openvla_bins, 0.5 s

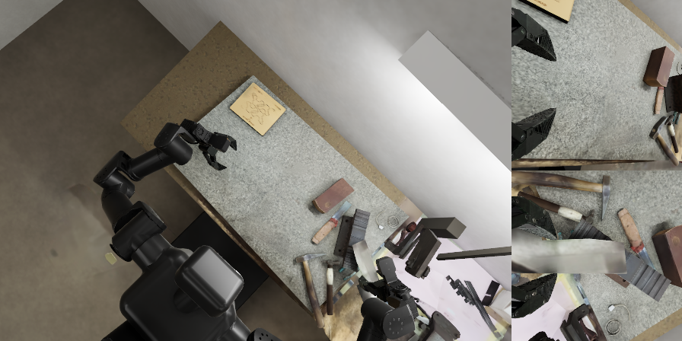R 436 397 1210, -6 -2 100, 95 -30 6, 57. L -99 -46 1301, 50 40 77, -47 87 -15, 78. Camera 1407, 1 -16 -99

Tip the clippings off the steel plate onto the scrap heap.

53 69 138 125 125 102 108 128 128 128 128 128 128 211
